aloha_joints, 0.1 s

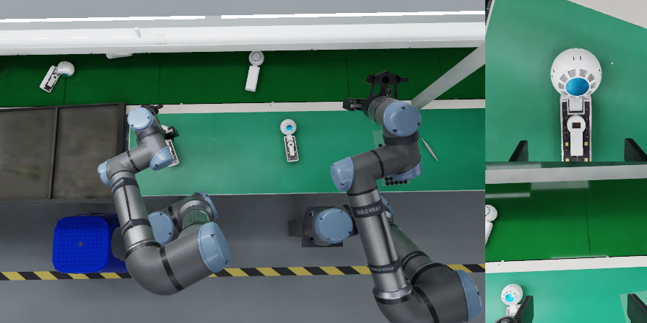R joints -72 -54 -112 -78 81 17, 377 -372 411, 47 -2 -88, -3 -100 1, 88. L joints -64 -70 -138 -62 90 7, 331 319 110, 0 0 -100, 33 -94 0, 88. Camera -17 6 1494, 19 0 -98, -2 -100 0
[-1.115, -1.230, -2.405, -1.079, 1.571, 0.115, 1.00, -1.263, -0.946, -1.950, -1.354, 1.409, 0.292, 1.00]

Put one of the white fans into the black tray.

[-1.119, -1.236, -2.409, -1.074, 1.573, 0.111, 1.00, -1.263, -0.946, -1.950, -1.354, 1.409, 0.292, 1.00]
